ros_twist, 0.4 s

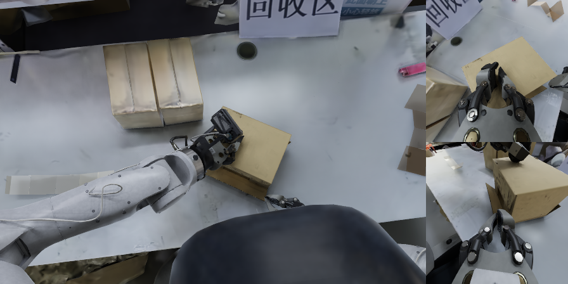R 234 -109 72, 70 67 -25, 69 -72 0, 0. L 387 -52 135, 43 -76 -49, -87 -49 -1, 0. Camera 191 34 969, 22 -3 -97, -12 -99 0

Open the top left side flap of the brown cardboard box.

right_twist: {linear: {x: 0.022, y: 0.024, z: -0.031}, angular: {x: 0.00, y: 0.00, z: 0.00}}
right_gripper: {position: 0.000}
left_twist: {linear: {x: 0.001, y: 0.001, z: 0.000}, angular: {x: 0.00, y: 0.00, z: 0.00}}
left_gripper: {position: 0.000}
